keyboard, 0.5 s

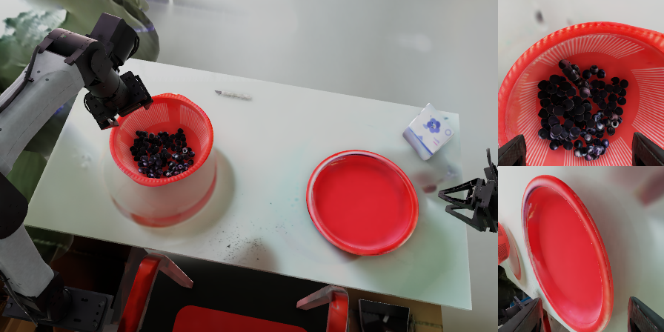R 452 764 281, -68 64 36, 57 77 -29, 56. L -240 689 450, 4 98 21, 85 -14 50, 69. Camera 857, 2 90 43, 100 -2 0

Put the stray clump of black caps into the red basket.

L> a67 f2 w2
